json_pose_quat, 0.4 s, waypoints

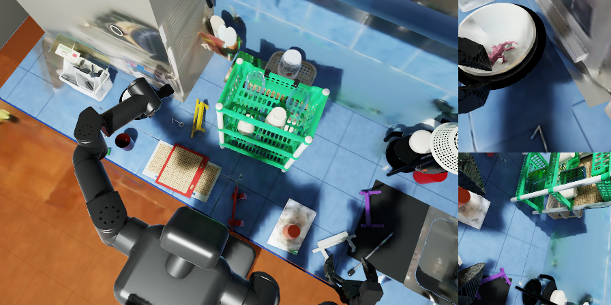R 264 -446 370, 76 29 -58, 36 -93 0, 95. L 464 536 83, 11 34 -94, -39 -85 -35, 17. Camera 124 -81 1435, 24 12 -96, 46 -89 0
{"right": {"position": [0.264, -0.446, 0.370], "rotation": [0.082, -0.875, -0.165, -0.449], "gripper": 0.095}, "left": {"position": [0.464, 0.536, 0.083], "rotation": [0.178, -0.962, 0.208, -0.018], "gripper": 0.017}}

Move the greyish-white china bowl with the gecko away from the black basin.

{"left": {"position": [0.459, 0.543, 0.084], "rotation": [0.073, -0.971, 0.221, -0.048], "gripper": 0.016}}
